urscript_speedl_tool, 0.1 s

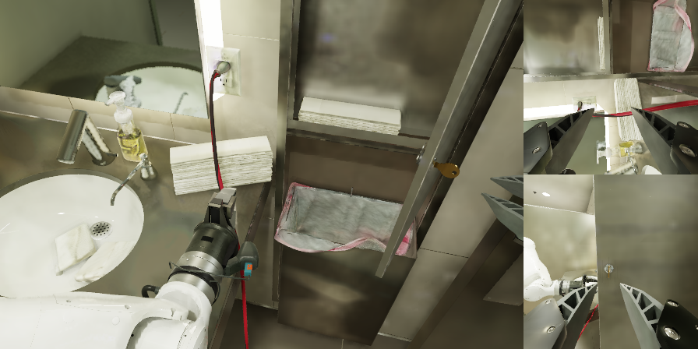R 287 356 320, -81 0 58, 58 0 81, 30. L -57 564 473, 24 19 95, -5 98 -19, 61. Camera 712, 0 72 70, 100 0 0

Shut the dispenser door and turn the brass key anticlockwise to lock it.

speedl(in_tool([0.000, 0.000, 0.000, 0.00, 0.00, 0.00]), a=5) # right
rq_move(164) # right
speedl(in_tool([0.001, 0.007, 0.001, 0.00, 0.00, 0.00]), a=5) # left
rq_move(70) # left
